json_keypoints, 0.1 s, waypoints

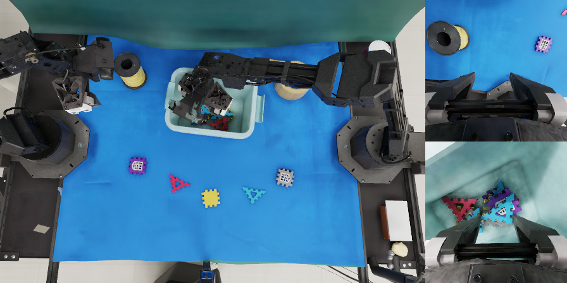R 117 33 43, -16 6 -98, 49 87 -3, 52. L 103 297 184, 3 -20 -98, -99 -16 0, 60. Camera -158 20 819, 21 -2 -98, 1 -100 2
{"right": {"points": [136.7, 25.2, 161.3, 99.2, 1.7, 44.1, 134.5, 64.1, 42.3]}, "left": {"points": [100.0, 320.3, 301.9, 63.8, 290.2, 184.5, 143.0, 303.0, 184.2]}}

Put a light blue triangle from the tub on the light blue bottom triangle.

{"right": {"points": [137.2, 26.2, 164.0, 102.5, 6.4, 46.3, 134.3, 62.6, 45.2]}, "left": {"points": [99.2, 320.4, 302.5, 63.0, 290.3, 185.0, 142.4, 303.4, 184.7]}}
